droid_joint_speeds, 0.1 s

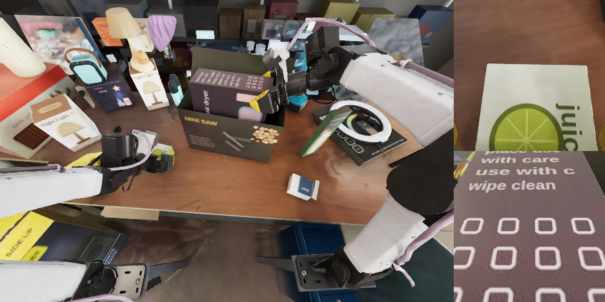R joints 8 112 105 -47 -57 -45, 444 -110 265, 21 88 -43, 96 -26 -7, 82. L joints -8 93 34 15 6 5, 379 239 43, 69 -20 -69, -28 -96 0, 93. Camera 52 -4 562, 55 -4 -84, -4 -100 2

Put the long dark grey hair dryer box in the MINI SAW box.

[0.00, -0.01, -0.08, 0.07, -0.01, 0.01, 0.35, -0.01, 0.03, 0.00, 0.03, 0.00, 0.00, 0.00]
